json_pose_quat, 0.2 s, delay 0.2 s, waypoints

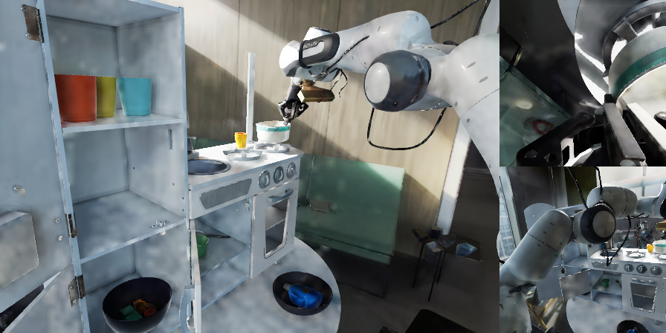R 784 -369 550, 43 -13 -89, 24 97 -3, 5. Camera 56 490 677, 71 -66 -26, -67 -74 4
{"arm": {"position": [0.784, -0.369, 0.550], "rotation": [0.227, 0.114, 0.966, -0.040], "gripper": 0.005}}

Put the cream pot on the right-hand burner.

{"arm": {"position": [0.787, -0.372, 0.537], "rotation": [0.238, 0.112, 0.964, -0.026], "gripper": 0.000}}
